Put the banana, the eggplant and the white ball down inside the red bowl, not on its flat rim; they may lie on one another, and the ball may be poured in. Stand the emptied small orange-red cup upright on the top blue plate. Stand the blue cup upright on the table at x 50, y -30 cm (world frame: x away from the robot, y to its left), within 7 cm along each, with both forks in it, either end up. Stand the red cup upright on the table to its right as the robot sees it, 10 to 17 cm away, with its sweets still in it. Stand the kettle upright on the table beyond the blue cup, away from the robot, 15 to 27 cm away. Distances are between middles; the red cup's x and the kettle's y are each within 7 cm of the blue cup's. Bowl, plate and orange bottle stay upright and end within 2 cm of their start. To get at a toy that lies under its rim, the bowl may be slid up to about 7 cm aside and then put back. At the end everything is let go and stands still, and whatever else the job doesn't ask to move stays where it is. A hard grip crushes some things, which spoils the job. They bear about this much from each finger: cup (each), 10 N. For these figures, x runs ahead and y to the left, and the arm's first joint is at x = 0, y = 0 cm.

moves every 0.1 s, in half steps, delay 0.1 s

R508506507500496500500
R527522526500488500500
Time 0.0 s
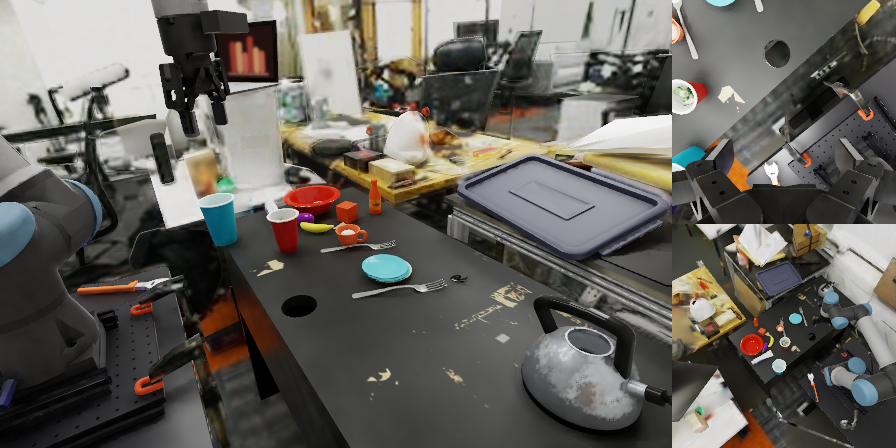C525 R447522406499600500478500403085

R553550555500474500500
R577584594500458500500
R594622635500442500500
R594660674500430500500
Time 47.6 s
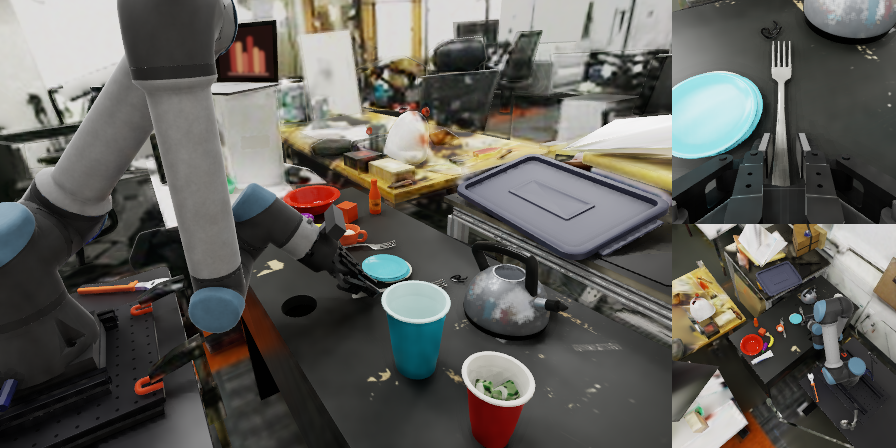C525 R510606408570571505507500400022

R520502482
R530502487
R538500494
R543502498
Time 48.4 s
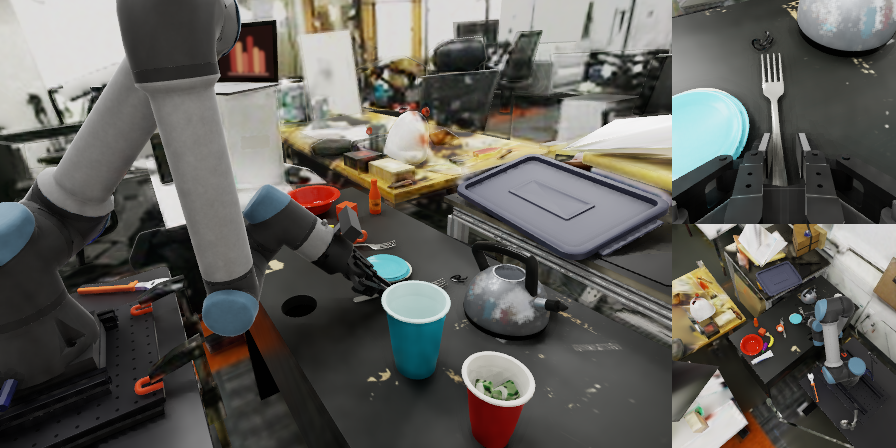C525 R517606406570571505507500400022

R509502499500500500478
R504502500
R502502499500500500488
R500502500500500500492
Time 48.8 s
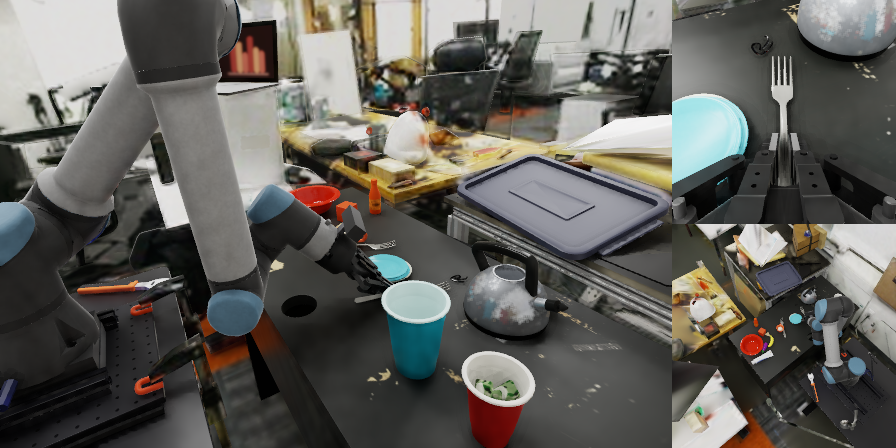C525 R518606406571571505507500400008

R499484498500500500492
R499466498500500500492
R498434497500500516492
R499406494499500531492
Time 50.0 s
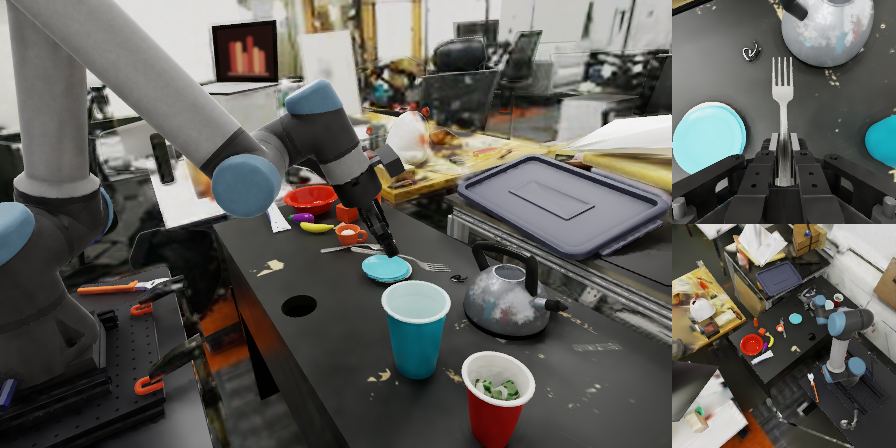C525 R518576399532595502507500400008

R497374423496500560492
R499378418496500560492
R498380413497500562492
R500384408497500562492
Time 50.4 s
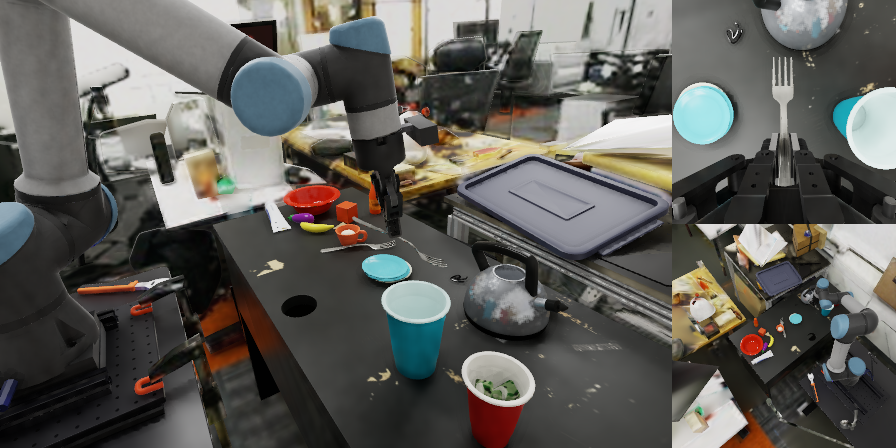C525 R519562389507600500507500400008

R501388405497498562492
R501392402497498562492
R500396401497498562492
R501400398497498562492
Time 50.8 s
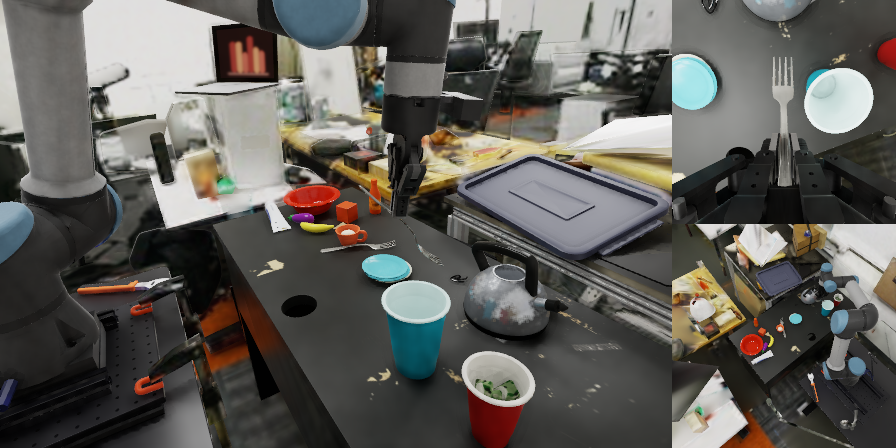C525 R519549378481598498507500400008

R502404395497500562492
R502406392497500562492
R500428417497500546492
R499452443497500532492
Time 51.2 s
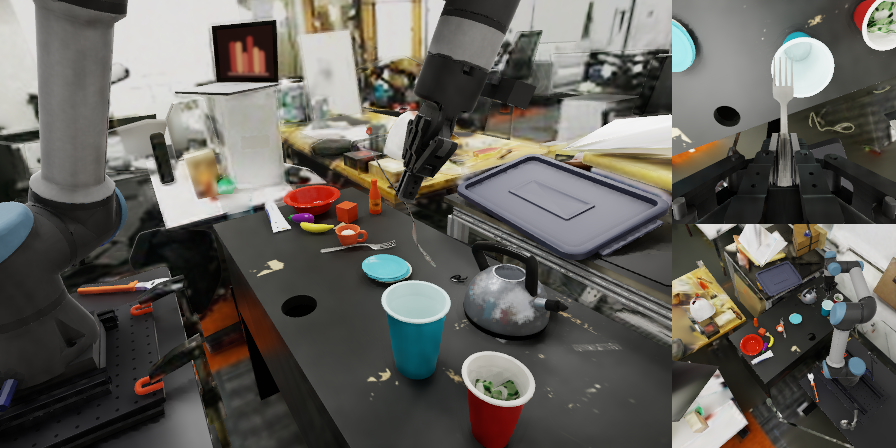C525 R520538366457590497507500400008

R499472466498500517492
R499486482499500510492
R499494491
R500496496
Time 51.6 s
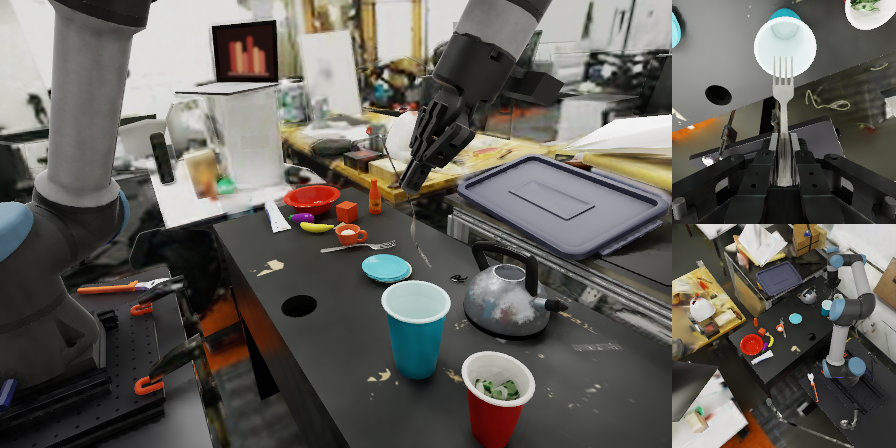C525 R520535362450587496507500400008

hold
hold
hold
hold
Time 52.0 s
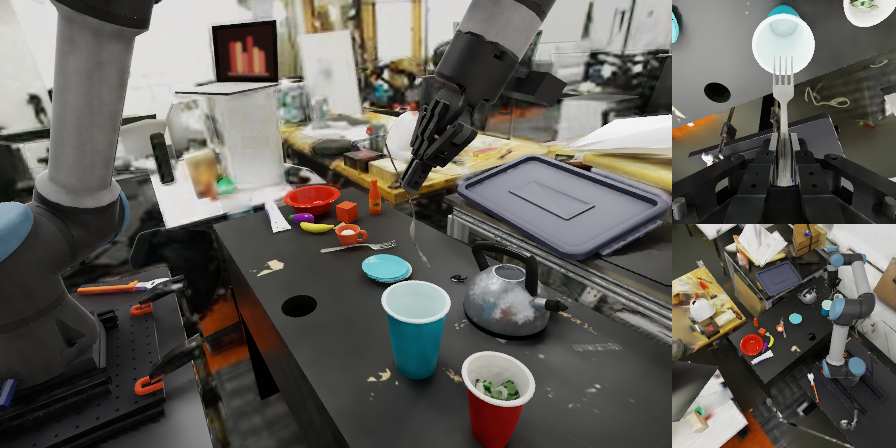C525 R520535361450586496507500400008

hold
R503528501
R511592498
R512674497
R506744499
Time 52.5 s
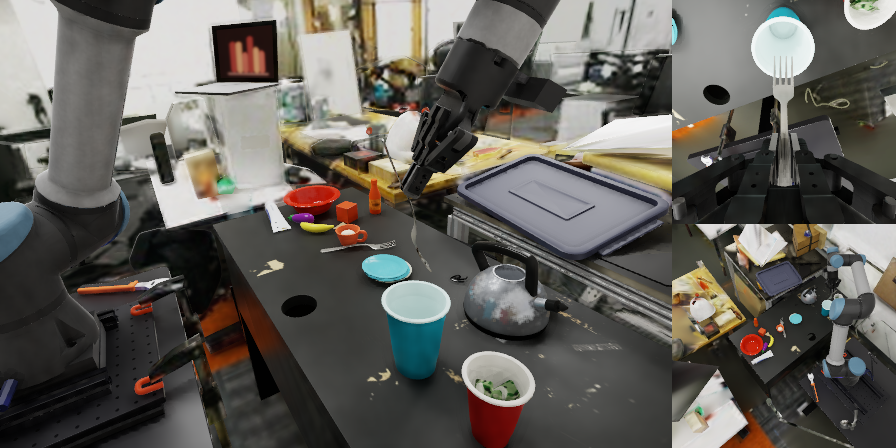C525 R520538361450586496507500400008

R500712500
R488718503
R481678504
R483630503
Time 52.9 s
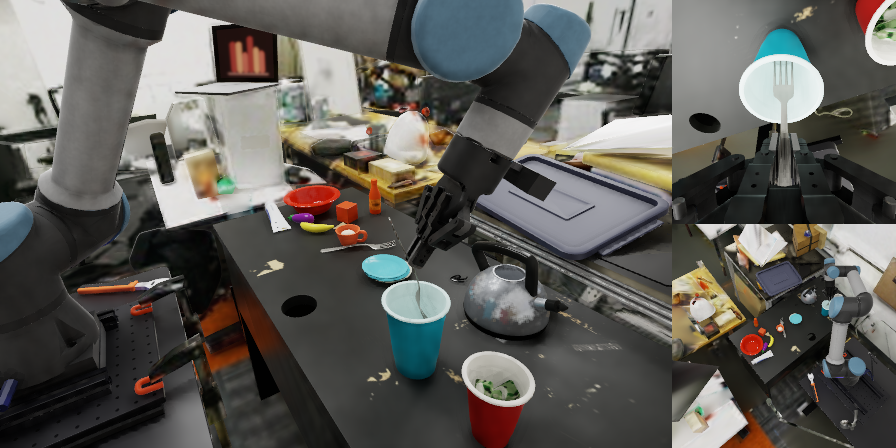C525 R521567361450587496507500400009

R486584504
R490548503
R494524501
R497512502
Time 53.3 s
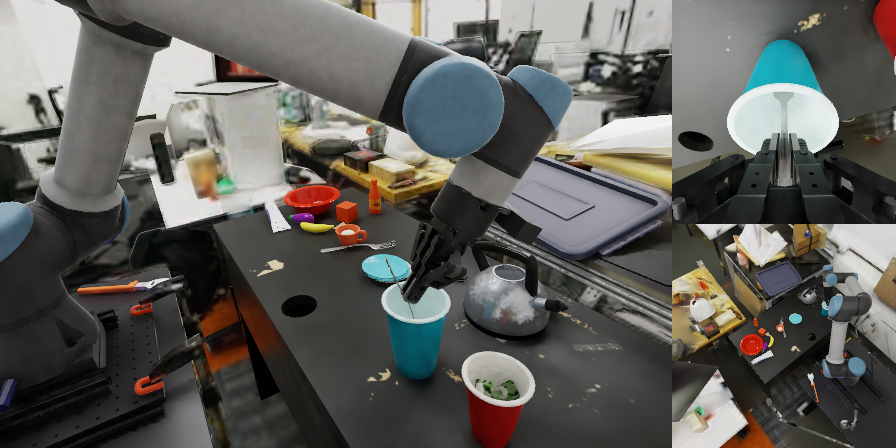C525 R519576361450587496507500400009

R498508501
R498504501
hold
hold
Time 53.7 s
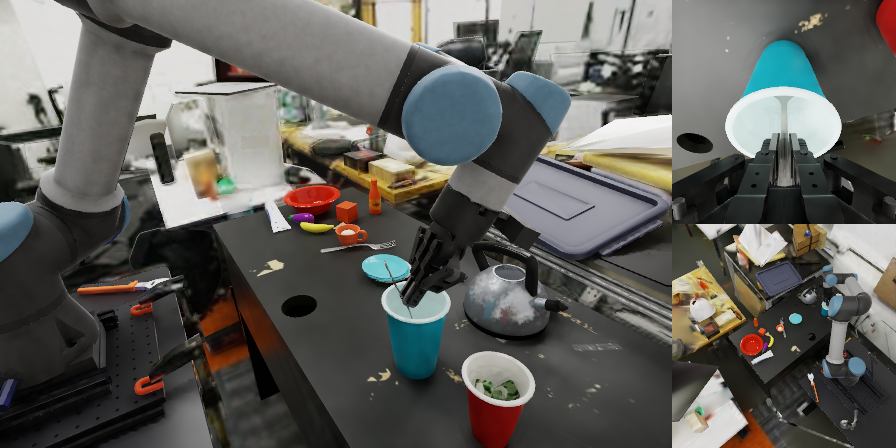C525 R519578361450586496507500400009

hold
hold
R500500500500500500518
R500500500500500500518
R500500500500500500518
